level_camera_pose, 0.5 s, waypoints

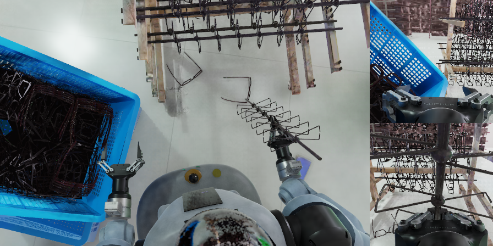R 347 1128 199, -11 30 95, 99 0 12, 9. L -207 966 90, -4 27 96, 100 0 4, 104. Camera 1525, 0 99 16, 100 0 0
R587782300489530595599500512009 L448742273496527596600500504104

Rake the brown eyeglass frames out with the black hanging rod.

R598781284487536592599497515000
